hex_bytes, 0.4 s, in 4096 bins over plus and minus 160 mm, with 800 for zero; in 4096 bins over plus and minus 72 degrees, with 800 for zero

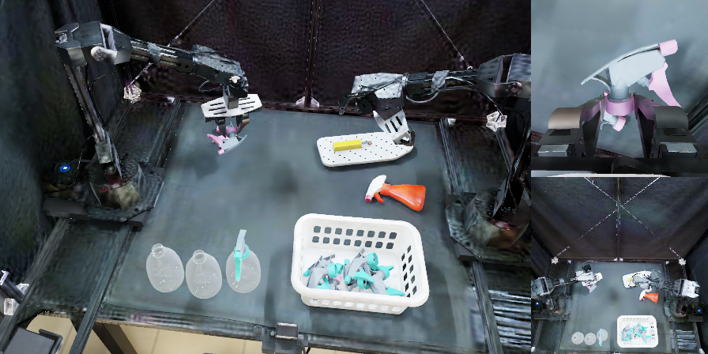R 356 738 795, 67 74 10, -15 1 99, 44. L -97 790 867, -10 98 19, -94 -3 -34, 26. Camera 900, 0 75 66, 100 0 0

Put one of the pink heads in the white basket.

800800800800800800499C7961162B88580DB37FFF
